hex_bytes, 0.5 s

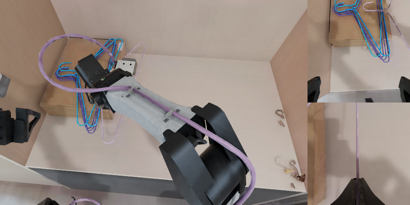R -76 538 378, 18 75 64, 98 -7 -19, 3. L -311 407 218, 10 74 66, 99 -1 -13, 89. Camera 705, 0 85 52, 100 0 0

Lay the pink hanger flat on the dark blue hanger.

87F50E8DA83B8077C6FFF800800800800800800000
